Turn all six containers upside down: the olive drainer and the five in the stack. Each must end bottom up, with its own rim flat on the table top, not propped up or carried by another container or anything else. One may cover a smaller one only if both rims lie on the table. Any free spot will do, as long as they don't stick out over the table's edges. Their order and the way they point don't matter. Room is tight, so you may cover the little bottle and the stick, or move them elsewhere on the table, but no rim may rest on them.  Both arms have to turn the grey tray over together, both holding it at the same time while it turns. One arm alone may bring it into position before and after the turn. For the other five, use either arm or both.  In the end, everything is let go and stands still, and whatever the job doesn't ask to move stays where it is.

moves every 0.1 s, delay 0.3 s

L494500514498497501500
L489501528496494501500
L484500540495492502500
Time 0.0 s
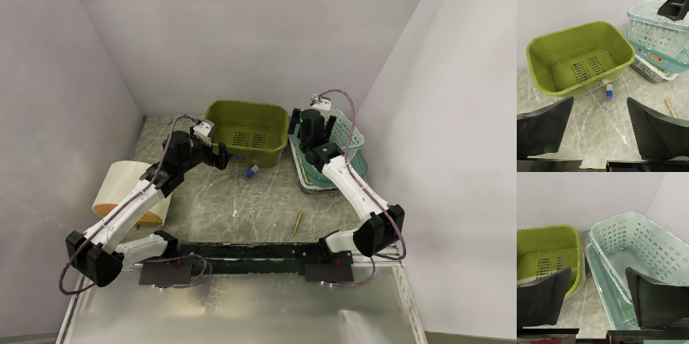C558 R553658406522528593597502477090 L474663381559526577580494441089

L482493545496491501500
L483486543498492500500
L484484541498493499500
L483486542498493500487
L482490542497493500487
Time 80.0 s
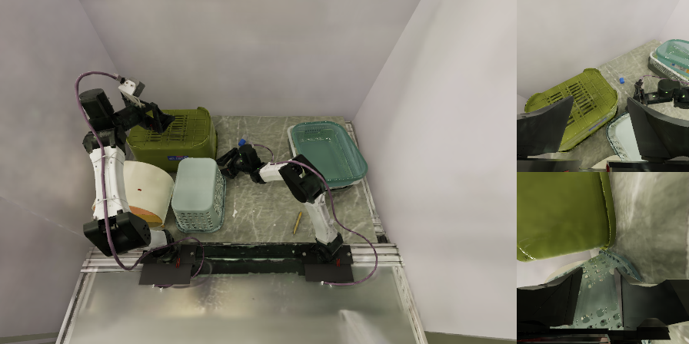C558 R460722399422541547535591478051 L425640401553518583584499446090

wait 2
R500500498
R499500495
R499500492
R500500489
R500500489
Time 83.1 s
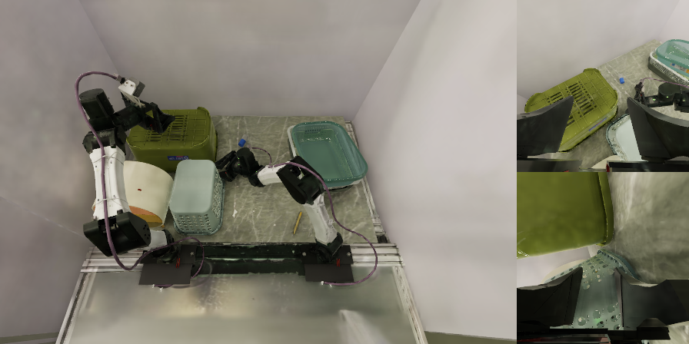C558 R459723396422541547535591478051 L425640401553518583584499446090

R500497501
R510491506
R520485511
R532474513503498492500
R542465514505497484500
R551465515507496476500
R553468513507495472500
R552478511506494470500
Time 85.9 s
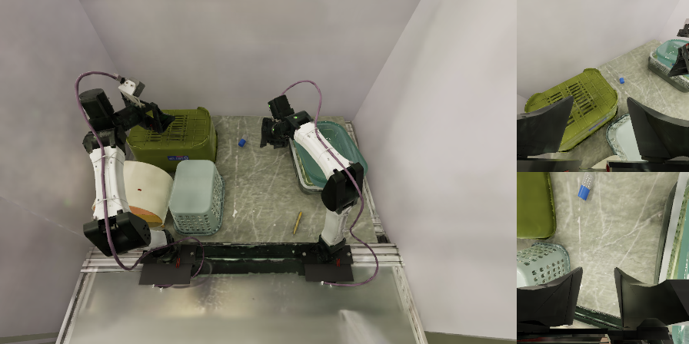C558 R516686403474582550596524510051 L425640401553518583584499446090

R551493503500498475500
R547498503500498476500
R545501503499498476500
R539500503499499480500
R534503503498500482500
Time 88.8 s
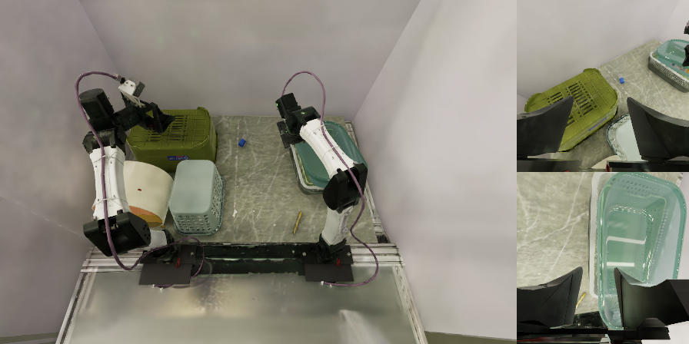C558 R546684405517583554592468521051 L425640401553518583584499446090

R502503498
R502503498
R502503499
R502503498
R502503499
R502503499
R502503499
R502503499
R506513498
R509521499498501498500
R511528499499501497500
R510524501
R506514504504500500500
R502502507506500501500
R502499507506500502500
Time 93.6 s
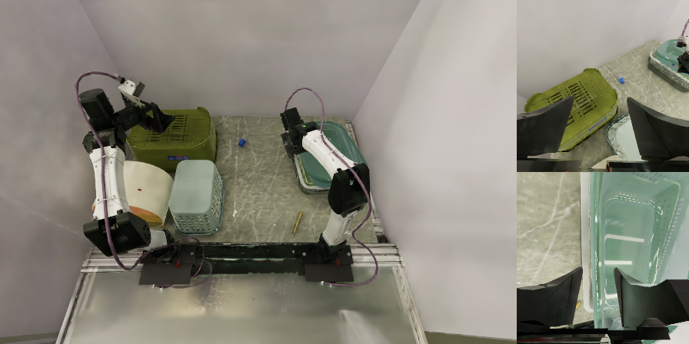C558 R552698404521583553591464520051 L425640401553518583584499446090

R499500500500500500487
R499500500500500500489
R499500500500500500489
R499500500500499500489
R498503500498501508490
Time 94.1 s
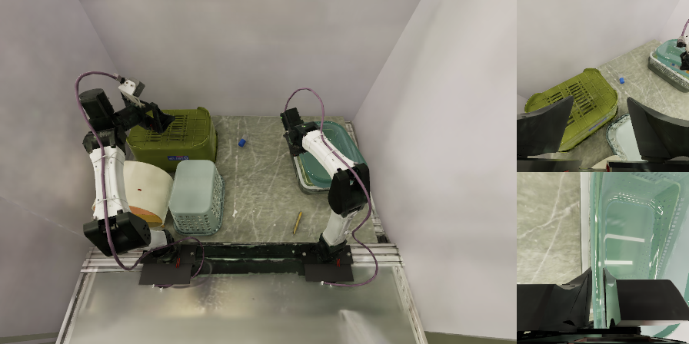C558 R552698404521582553591464520013 L425640401553518583584499446090

R497506500497502516490
R503506512498503517490
R509506524499505515490
R512508536500505510490
R513509544500504507490
R512510549500503504490
R513509549501502504490
R513509549501502503490
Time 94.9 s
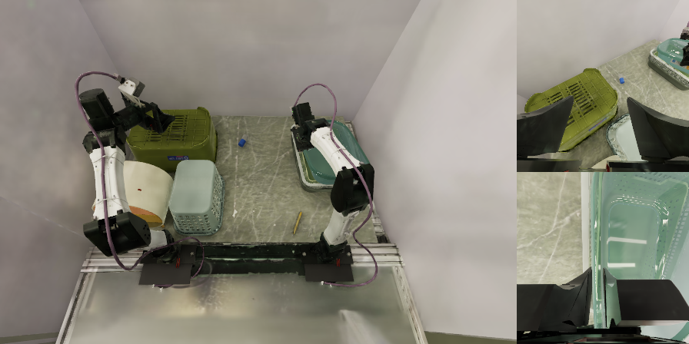C558 R557697409513584553596476515013 L425640401553518583584499446090

R513508548501501503490
R514508549501501503490
R514508549501501502490
R512502541502500498490
R509495533503499495490
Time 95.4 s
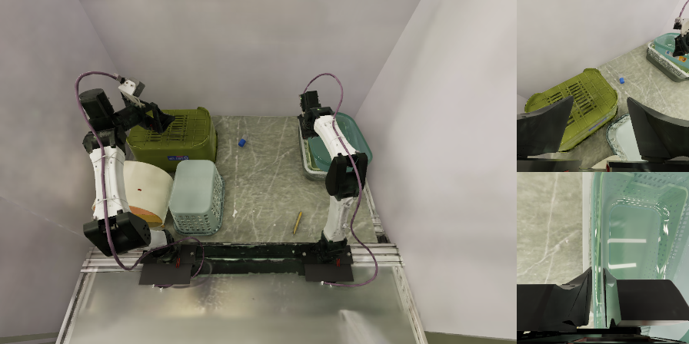C558 R564697424515582555597477508013 L425640401553518583584499446090

R503480517505498490490
R501466508508497486490
R498447495510498488490
R493430485513499492490
R490414486519502498490
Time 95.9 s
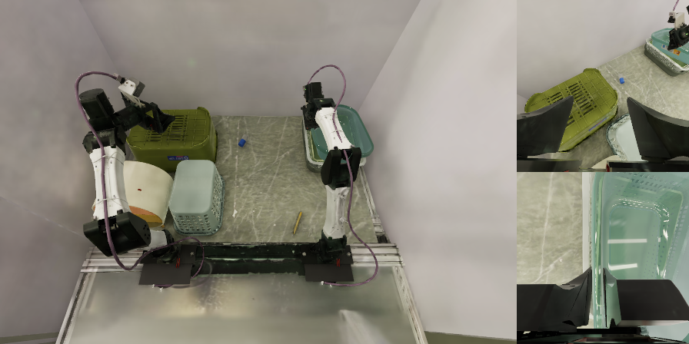C558 R569696438518580557597476504013 L425640401553518583584499446090

R493424490518503500490
R494426496522506503490
R492436500522508506490
R487438503524510509490
R482434507528510511490
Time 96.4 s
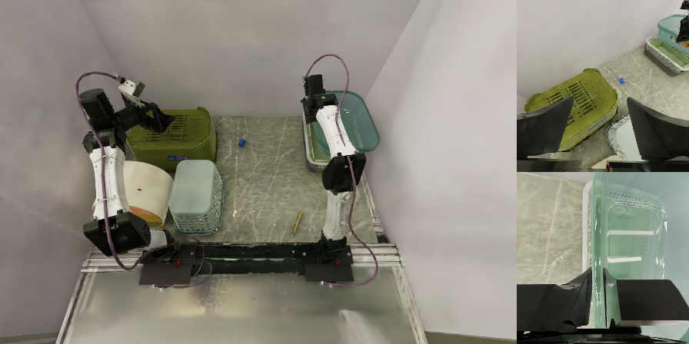C558 R567678434522571567595469502013 L425640401553518583584499446090

R479429508531511513490
R478427510532511515490
R478430511532512516490
R476437513531512518490
R474441514531512519490
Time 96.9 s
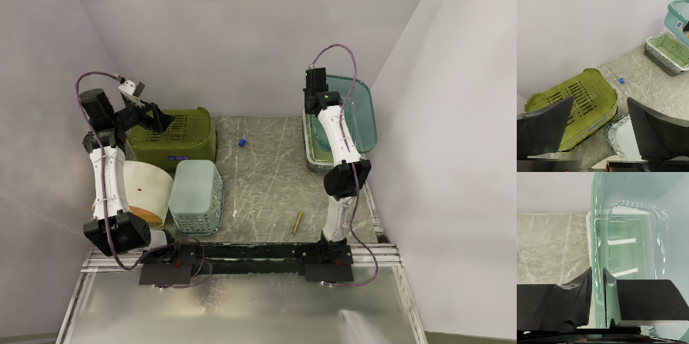C558 R563662435522558579597480488013 L425640401553518583584499446090

R472444515532512520490
R470446514532512521490
R469451513531512521490
R467457512530512522490
R465463510529511523490
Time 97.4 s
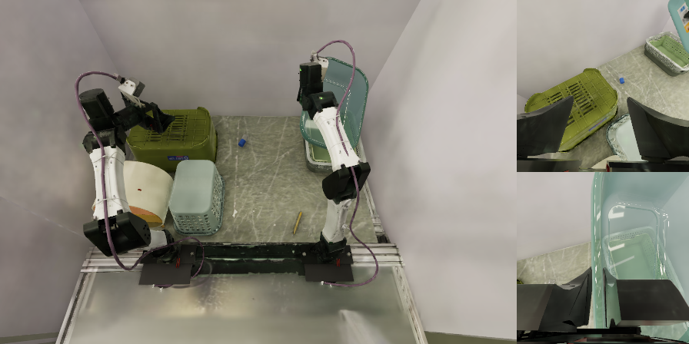C558 R554649439524538589596502473013 L425640401553518583584499446090

R464468509528511524490
R463472506528510525490
R463472504528510526490
R462477502527509526490
R462479499527509527490
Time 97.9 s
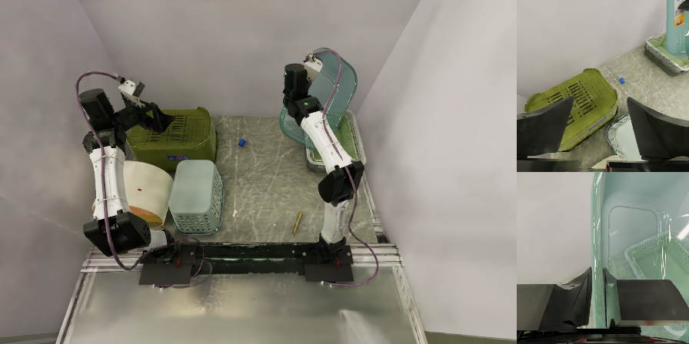C558 R541641443528518594590530467013 L425640401553518583584499446090

R462483498526508527490
R462489497525507528490
R463495497524506528490
R464501498523506527490
R466506498522505527490
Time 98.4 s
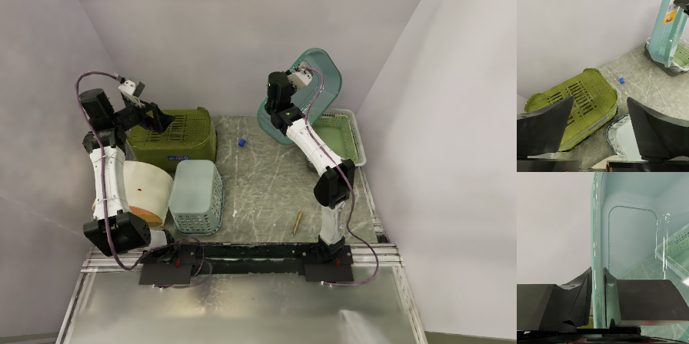C558 R527636441534501594575560472013 L425640401553518583584499446090

R467508498522504527490
R470511498522503528490
R473514499522503528490
R477522501521503529490
R480530502520502529490
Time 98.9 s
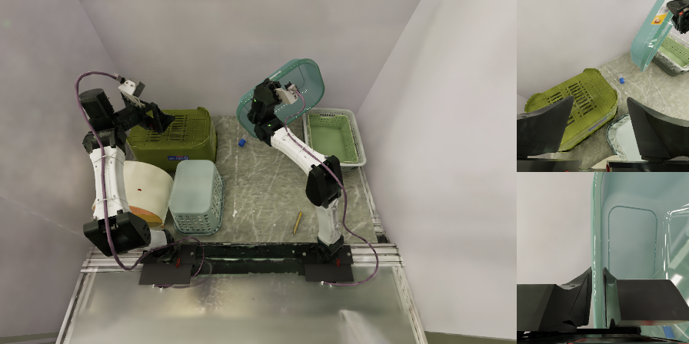C558 R517638440543489590553583484013 L425640401553518583584499446090

R486538504518502527490
R490542504516502526490
R492538504514501522490
R494533503512500519490
R495528502510499515490
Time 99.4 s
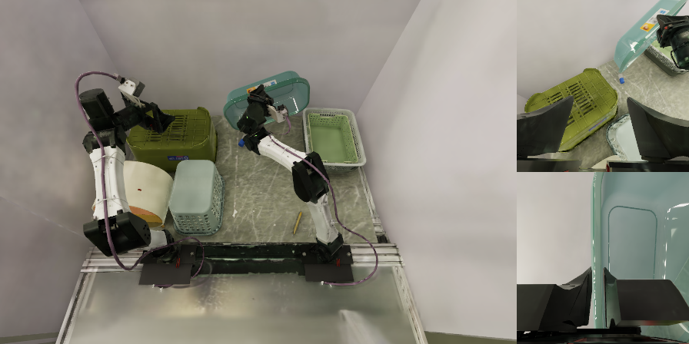C558 R512648441554485583526597500013 L425640401553518583584499446090

R495524502509499513490
R495523503507499510490
R494523504506498508490
R494522505504498506490
R494520505504498505490
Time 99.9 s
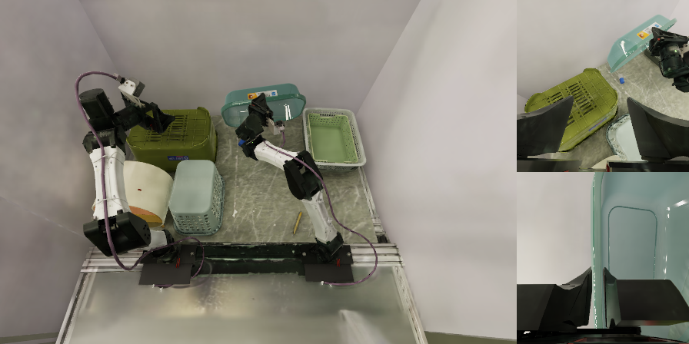C558 R514658441560487579508599510013 L425640401553518583584499446090

R493519505503498504490
R493519505503498504490
R493520505503497503490
R493518505502497502490
R492516505502497501490
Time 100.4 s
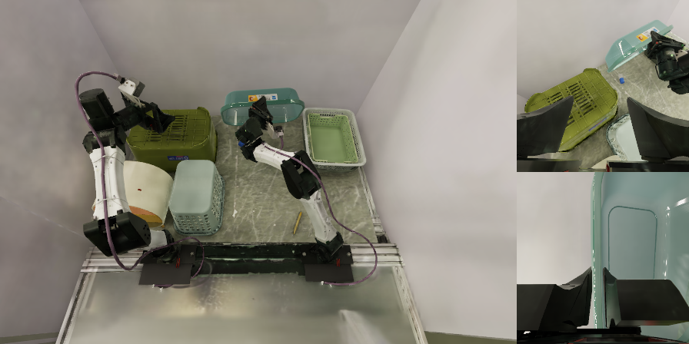C558 R514662441562489578501599513013 L425640401553518583584499446090

R491513505502497501490
R491512505501497500490
R491511505501497500490
R491509505501497500490
R491509505501497500490
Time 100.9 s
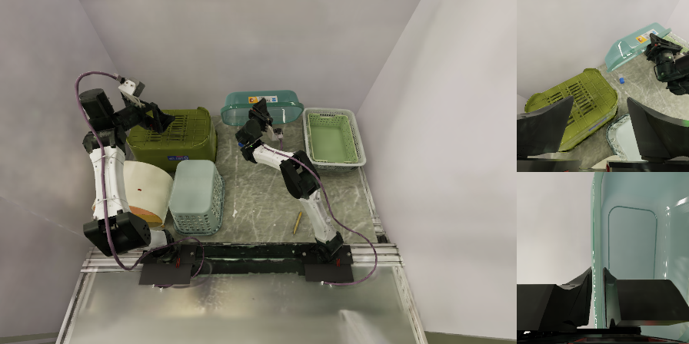C558 R515665441563489577499599515013 L425640401553518583584499446090

R491509505501497500490
R491509505501496500490
R491509505501496500490
R491509505501496499490
R491510505500497498490
R491510505500497498490
R491510505500497498490
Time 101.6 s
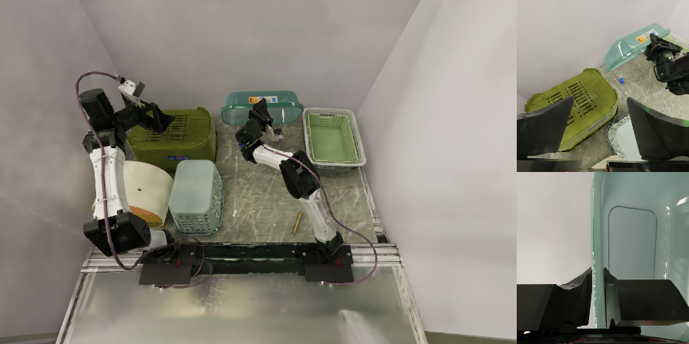C558 R515665441563490577497599516013 L425640401553518583584499446090

R491510505500497498490
R491510505500496498490
R491509505500497498490
R491509505500497498490
R491507504500497498490
R492505504501497499490
R493503503501497499490
